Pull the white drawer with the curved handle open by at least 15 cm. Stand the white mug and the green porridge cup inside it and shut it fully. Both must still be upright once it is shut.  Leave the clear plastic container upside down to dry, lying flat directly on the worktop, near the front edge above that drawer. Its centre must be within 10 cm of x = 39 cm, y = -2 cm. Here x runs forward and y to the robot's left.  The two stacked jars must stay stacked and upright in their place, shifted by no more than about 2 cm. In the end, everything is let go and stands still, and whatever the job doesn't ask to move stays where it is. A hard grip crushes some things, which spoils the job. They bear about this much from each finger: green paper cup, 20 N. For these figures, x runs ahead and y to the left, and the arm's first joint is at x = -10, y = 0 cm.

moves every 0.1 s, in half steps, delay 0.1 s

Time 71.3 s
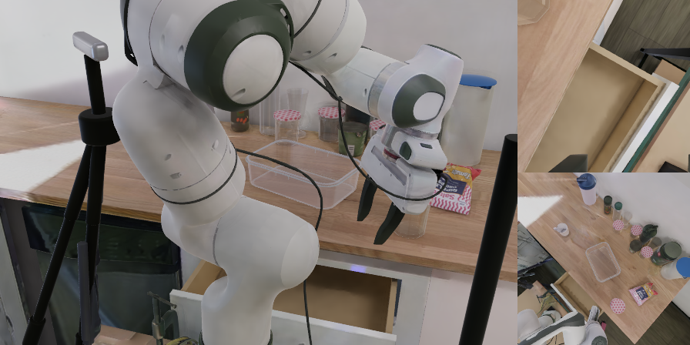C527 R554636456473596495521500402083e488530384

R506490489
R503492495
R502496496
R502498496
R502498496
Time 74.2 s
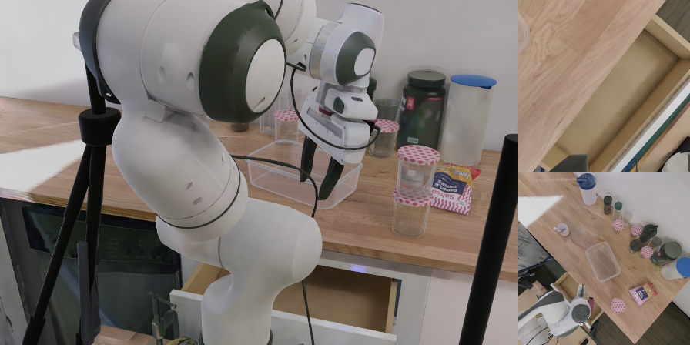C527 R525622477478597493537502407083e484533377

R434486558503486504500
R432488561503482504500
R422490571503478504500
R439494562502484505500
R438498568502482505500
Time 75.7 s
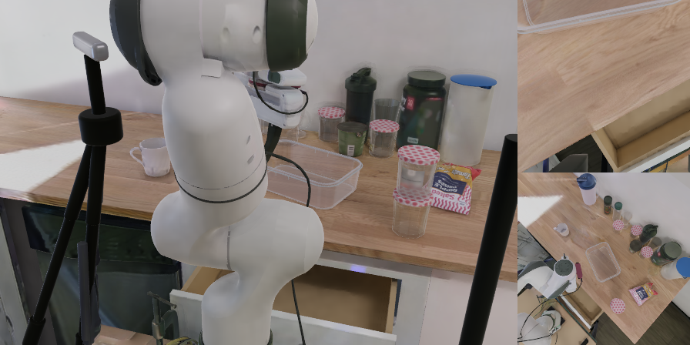C527 R495617503484598490570504428083e491527393

R438516576506472506500
R437516577506472506500
R433516582506470506500
R424516589506466506500
R416516595506462506500
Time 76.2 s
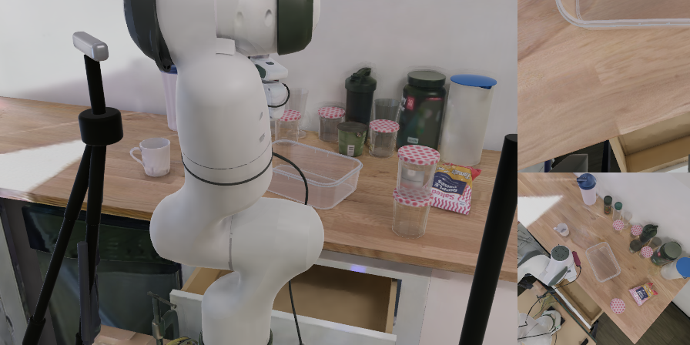C527 R485618514486599490581506442083e493526403

R415520597506462506500
R416520600506460506500
R419522599505460503500
R419522599505460503500
R420522600506460501500
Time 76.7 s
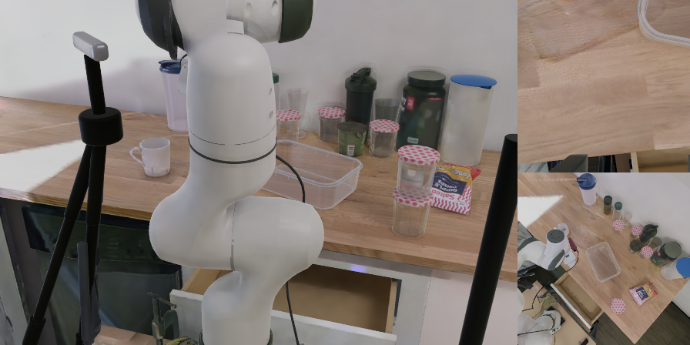C527 R471618527487599490592508461083e493526417

R419522599506460501500
R419522599506460501500
R419522599505460503500
R417524598505460503500
R417524598505460503500
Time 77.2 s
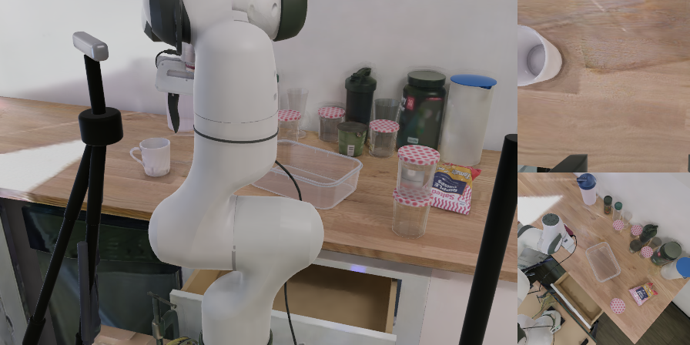C527 R459619541490599492598508483083e492529431

R420524593505462503500
R435522574504470502500
R440522563501472503500
R448520554501474503500
R451518548501476503500
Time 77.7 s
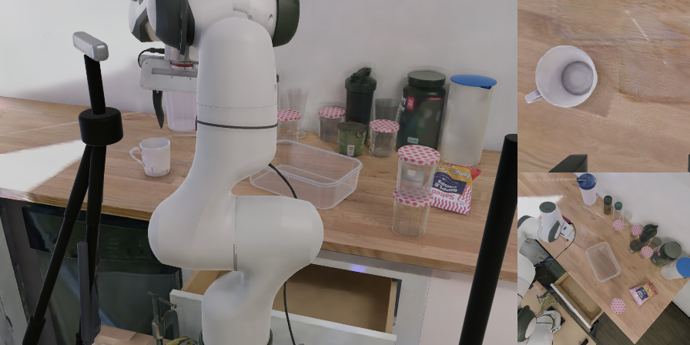C527 R450620553492599494600508500083e490533443

R455518541499480502500
R458518534499482502500
R461518529499484502500
R465518526499484502500
R466518525497484501500
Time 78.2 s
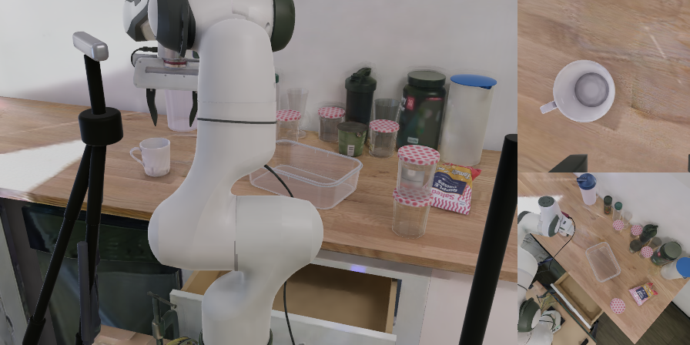C527 R446620558493600495599508507083e489536449

R466518525496484503500
R464518524498486504500
R469520519498488504500
R474520513499490502500
R479520509497492501500
